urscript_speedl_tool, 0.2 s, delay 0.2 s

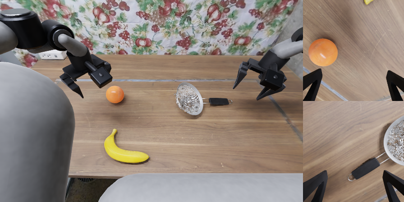R 318 339 372, -26 96 -7, -86 -20 47, 79. L -197 329 382, 2 100 5, -66 5 -75, 89. Base. Camera 485, 0 72 69, 100 1 0

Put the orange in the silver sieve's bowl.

speedl(in_tool([-0.082, 0.032, 0.022, -0.57, 0.27, 0.80]), a=5) # right
rq_move(66) # right
speedl(in_tool([0.002, -0.073, 0.076, -0.02, 0.02, -0.79]), a=5) # left
rq_move(2) # left
set_base([0.000, 0.000, 0.00])
